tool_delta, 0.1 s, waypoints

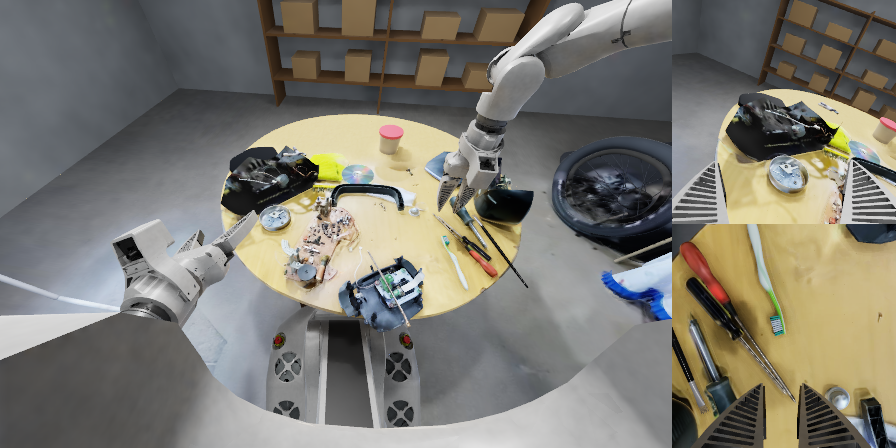R 313 500 481, -1 100 0, -99 -1 16, 33. L -230 397 328, 1 38 93, 94 -33 12, 119. Base. Head 0 50. Camera 572, 0 77 64, 100 0 0

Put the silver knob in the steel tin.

R471567498500500511501 L500500500 B500500500 E500498
